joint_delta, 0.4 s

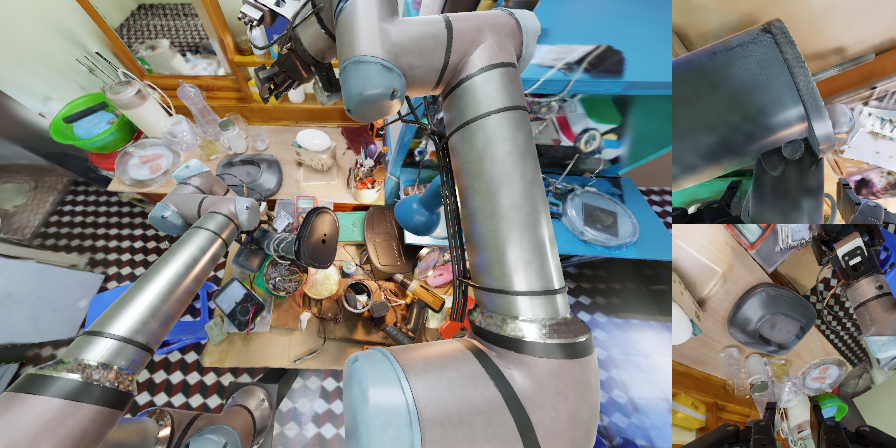R joints 98 -57 38 -99 -51 -26, 737 150 515, 27 68 -68, -75 60 29, 30. L joints 87 -69 96 -100 -117 120, 528 245 137, -29 -44 -85, 87 -48 -5, 77. Camera 305 -13 790, 41 3 -91, 3 -100 -2

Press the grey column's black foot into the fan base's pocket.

R500500500500500500501 L494503519476498492500
